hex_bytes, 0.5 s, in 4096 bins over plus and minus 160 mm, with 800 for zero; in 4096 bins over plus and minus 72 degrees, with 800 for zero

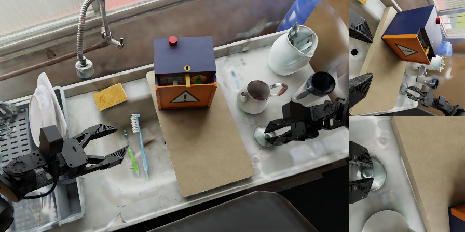R 319 835 240, -44 90 2, 6 1 100, 20. L -144 676 186, 74 48 48, 59 -10 -80, 59. Camera 874, 0 94 35, 100 0 0

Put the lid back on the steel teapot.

AE0A113987FC8057FFEC98008008008008008005CF
